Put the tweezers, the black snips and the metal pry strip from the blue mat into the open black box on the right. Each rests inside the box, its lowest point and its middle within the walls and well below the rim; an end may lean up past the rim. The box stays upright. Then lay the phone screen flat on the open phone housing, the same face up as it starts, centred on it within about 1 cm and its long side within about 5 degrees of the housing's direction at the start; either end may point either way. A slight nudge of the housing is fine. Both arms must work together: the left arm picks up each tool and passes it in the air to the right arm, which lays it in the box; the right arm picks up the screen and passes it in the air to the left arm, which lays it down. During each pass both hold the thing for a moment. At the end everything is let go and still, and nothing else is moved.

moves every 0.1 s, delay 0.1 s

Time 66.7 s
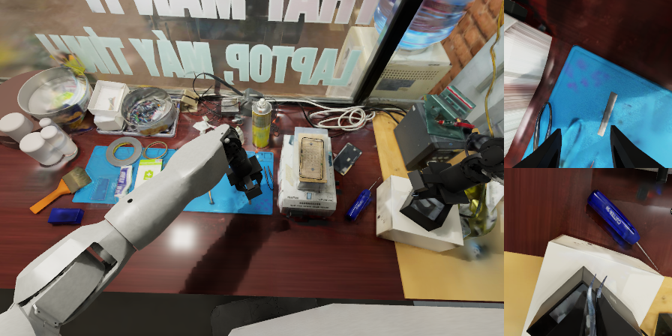C562 R612654313479598499491499600007e680574224 L504685330528594481410520461040e425621253 E488562

R520501499499499490494e495514492 L496505508506507507500e499490510
R514504502501501493494 L495503510507507507500e498489511
R516506504502500493494 L490504515510509509500
R514505502501499494494e495512496 L491503512508507508500
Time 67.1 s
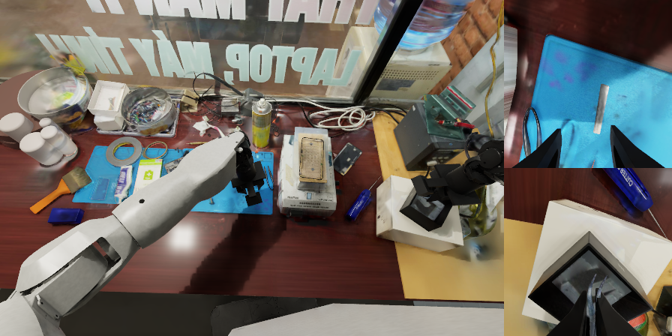C562 R622656313495600500489500599007e679578222 L501690333512599491403509477040e426619256 E488562

R507504500500500496494e492520492 L496505507505505505500
R502503502 L497508505505505505500
R502502505 L497509505504504505500
R503501504501499499494e492517495 L498506505503503503500e499492508
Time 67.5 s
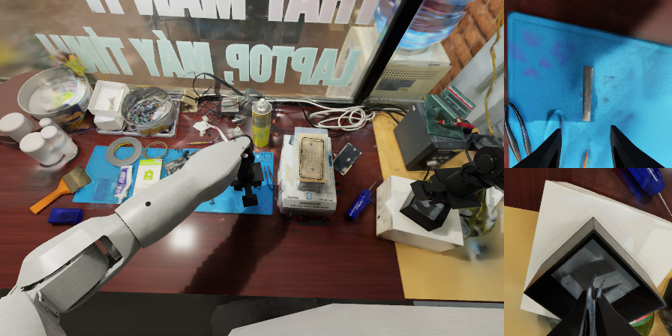C562 R625660311499600499490501599007e677583220 L500694334505600496401504484040e426618257 E488562

R501499503e490521493 L498505505502502502500e498491508
R497498504 L496502507503501502500
R498499502 L496502508503501502500
R500497502e494510498 L497504505
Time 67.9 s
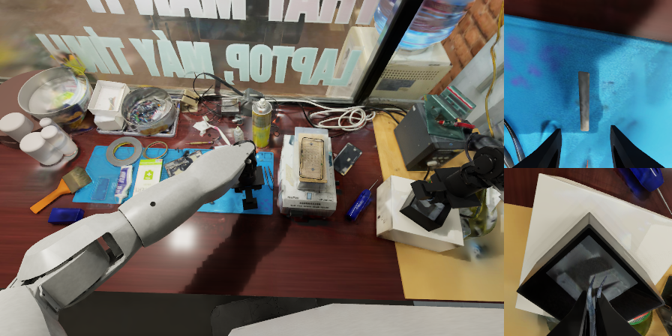C562 R625660312500600500490500599007e674587218 L499697334503600498401503487040e426617258 E488562

R500497503e493512497 L498502504
R498497503 Le499492506
R499497502 L501498502e498492506
R500497502 L499496504
